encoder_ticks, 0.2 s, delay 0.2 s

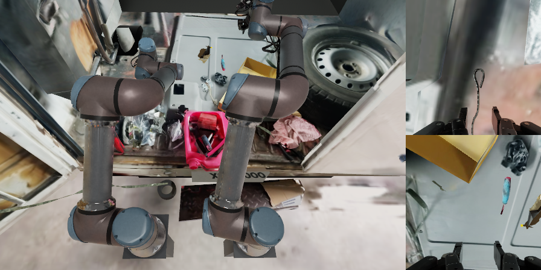R joints 78 -43 44 -122 -83 -10, 938 -247 253, 53 0 -85, 0 100 0, 44. L joints 83 -39 69 -134 -85 -18, 849 266 -12, 27 6 -96, -22 98 0, 36. Camera -118 11 930, 53 -2 -85, -1 -100 2
2931,1559,2549,661,1099,1937,44,2992,1604,2828,523,1084,1839,36

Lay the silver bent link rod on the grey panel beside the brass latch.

2931,1559,2549,661,1099,1937,44,2993,1619,2823,513,1084,1839,0
